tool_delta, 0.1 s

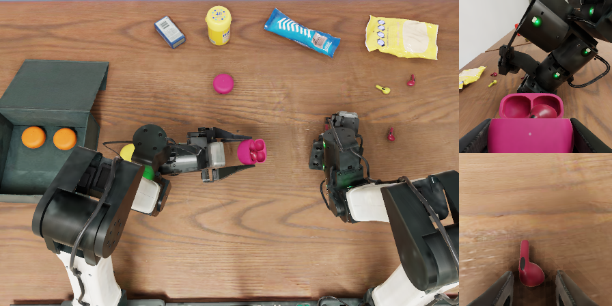R 231 892 345, 9 65 76, 99 -1 -12, 30. L 37 769 268, 99 2 10, 10 22 -97, 49. Camera 906, 1 94 33, 100 -1 0

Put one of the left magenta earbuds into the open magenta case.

R505497507503501499501 L500500500500500500493
